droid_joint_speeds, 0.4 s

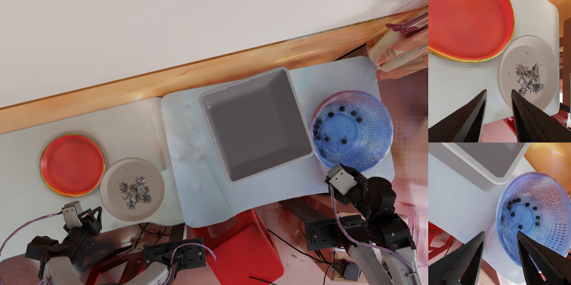R joints 4 49 36 -43 -5 -42, 230 -259 201, 54 13 -84, 65 -69 31, 50. L joints 70 112 61 -44 33 58, 189 542 81, 49 -25 -83, 13 -93 36, 38. Camera 395 166 1109, -2 -6 -100, -12 -99 6

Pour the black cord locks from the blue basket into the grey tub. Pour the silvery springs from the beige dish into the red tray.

[0.00, 0.00, 0.00, 0.00, 0.00, 0.00, 0.45, -0.01, 0.00, 0.00, 0.00, -0.01, -0.01, 0.58]
